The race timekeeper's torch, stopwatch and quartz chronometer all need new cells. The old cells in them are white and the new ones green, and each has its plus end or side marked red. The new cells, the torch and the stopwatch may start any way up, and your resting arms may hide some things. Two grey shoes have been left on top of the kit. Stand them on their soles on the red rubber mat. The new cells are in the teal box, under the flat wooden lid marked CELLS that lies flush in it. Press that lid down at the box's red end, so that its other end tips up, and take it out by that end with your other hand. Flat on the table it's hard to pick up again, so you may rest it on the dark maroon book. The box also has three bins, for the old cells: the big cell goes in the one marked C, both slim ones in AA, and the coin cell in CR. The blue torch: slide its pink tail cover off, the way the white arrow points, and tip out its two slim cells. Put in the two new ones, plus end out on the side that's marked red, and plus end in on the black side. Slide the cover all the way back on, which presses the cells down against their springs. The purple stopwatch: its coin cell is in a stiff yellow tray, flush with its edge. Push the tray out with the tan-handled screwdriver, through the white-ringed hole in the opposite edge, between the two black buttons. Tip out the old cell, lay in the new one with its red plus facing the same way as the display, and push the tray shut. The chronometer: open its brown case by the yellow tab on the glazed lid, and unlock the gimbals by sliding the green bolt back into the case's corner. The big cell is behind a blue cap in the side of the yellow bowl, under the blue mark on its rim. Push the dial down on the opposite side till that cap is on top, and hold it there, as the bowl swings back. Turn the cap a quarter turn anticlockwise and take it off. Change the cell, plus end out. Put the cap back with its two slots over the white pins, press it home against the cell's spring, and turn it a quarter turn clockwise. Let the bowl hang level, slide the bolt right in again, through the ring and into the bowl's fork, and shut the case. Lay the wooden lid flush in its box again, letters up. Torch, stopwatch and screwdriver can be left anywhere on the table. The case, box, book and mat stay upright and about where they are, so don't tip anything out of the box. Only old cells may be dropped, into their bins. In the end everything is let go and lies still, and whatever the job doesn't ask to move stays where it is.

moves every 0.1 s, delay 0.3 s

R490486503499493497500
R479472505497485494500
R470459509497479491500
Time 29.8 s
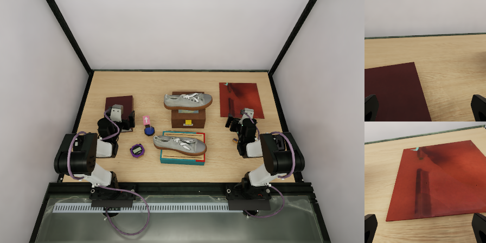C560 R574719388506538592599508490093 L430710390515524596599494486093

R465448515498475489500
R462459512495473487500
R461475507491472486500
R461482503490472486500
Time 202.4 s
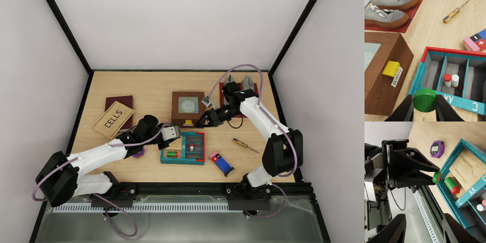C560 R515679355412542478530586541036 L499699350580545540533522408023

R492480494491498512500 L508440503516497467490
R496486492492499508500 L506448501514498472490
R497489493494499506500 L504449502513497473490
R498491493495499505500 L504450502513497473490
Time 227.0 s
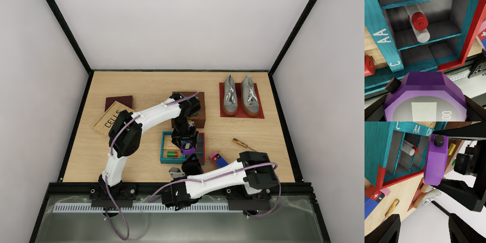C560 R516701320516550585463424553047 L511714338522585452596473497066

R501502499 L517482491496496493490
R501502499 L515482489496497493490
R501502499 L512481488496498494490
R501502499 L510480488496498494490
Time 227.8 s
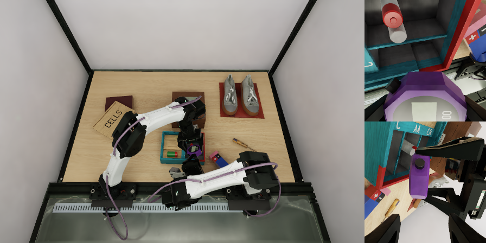C560 R516701320517550585462424553047 L517714335526582450596473505066

L506479495498499493490
L506479495498500493490
L506479495498500493490
L505481496499500493490
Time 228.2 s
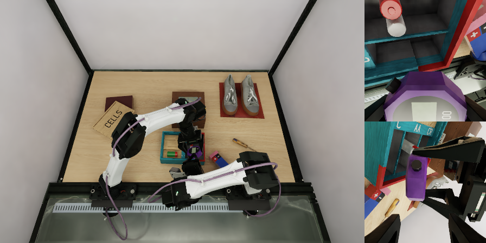C560 R516701320517550585462424553047 L517714334526582449596473507066

L504486498499500495490
L503493499
hold
L501502501
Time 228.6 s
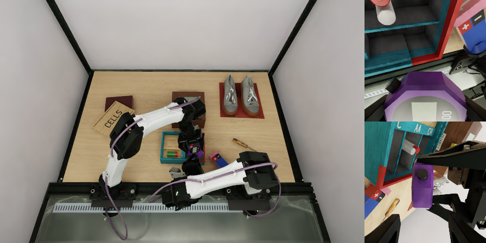C560 R516701320517551585462424553047 L518709332531580449594468507066

L500502502
L500502502
L501502502
L501502502
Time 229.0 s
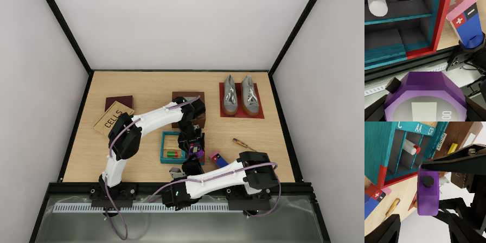C560 R516701320517551585462424553047 L518708332532579448594467508066

L501502501
L501502502
L500503501
L500503501
L499504500
L499504500
L499504500
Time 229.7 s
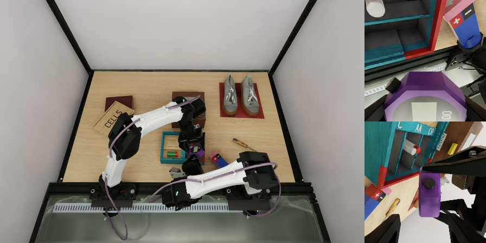C560 R516701320517551584463424553047 L519708332532579449594466507066

L499503500
hold
hold
hold
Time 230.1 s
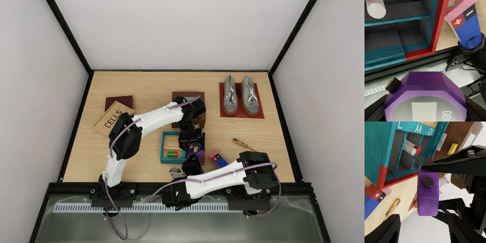C560 R516701320517551584463424553047 L519709332532579448594467508066

R501504509
R502507515
R502509519
R499504516
R496500513501498504500
R495497512502497505500
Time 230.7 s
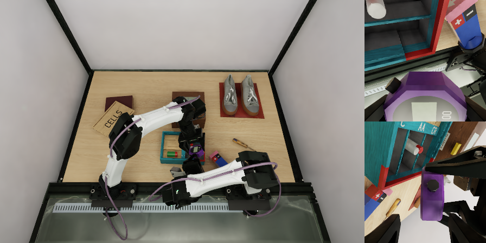C560 R518705323520551584461426555047 L519709332532579448594467508066

R497496513502498504500
R498496513502498504500
R497495513502498504500
R497495512503498504500
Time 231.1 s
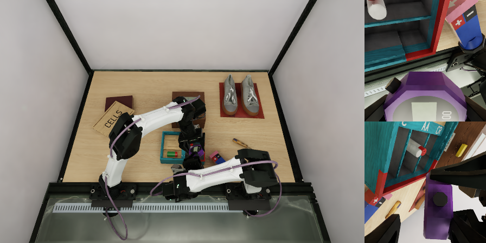C560 R518707326520552583461426555047 L519709333532580449594467507066

R497494512503498504500
R497493510503498504500
R497491508503498505500
R497489506503499505500
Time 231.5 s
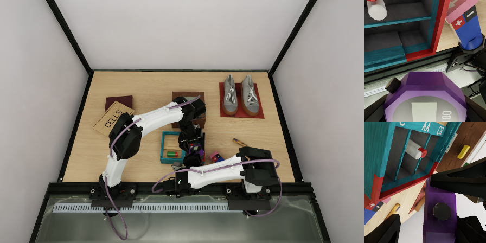C560 R518709328520552583460427555047 L519709333532580449594467507066

R497488505503499505500
R497489505503499504500
R497489505503499504500
R497489504503499504500
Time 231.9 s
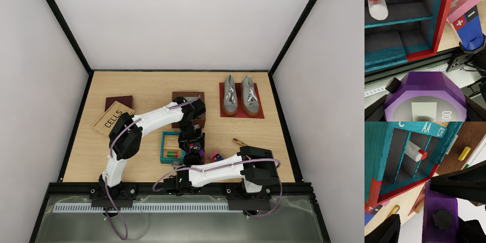C560 R518710329519552583460427555047 L518709332531580448594468507066

R498492503503499503500
R498496501
hold
hold
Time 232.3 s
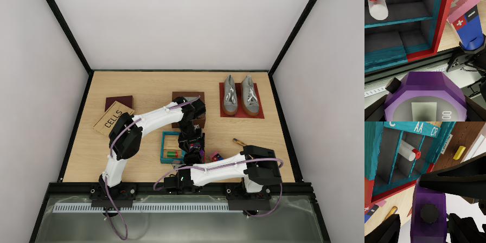C560 R518707330517551584462425554047 L518709332531580448594468507066

hold
hold
R500501499499500500460
R500501499499500500460
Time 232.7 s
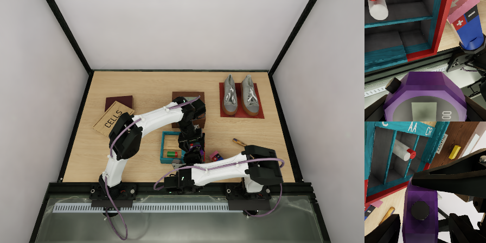C560 R518707330516550585462424552047 L518709332531580448594468507066

R500501499499500500467
R499499500501500499476
R499499501501500499476
R499499501501500499476
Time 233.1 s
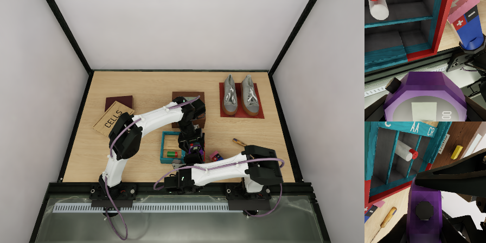C560 R518707330516551584463424554024 L518709333532580448594468508066

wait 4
L501499500500500500525
L501499500500500500525
L501499500500500500524
hold
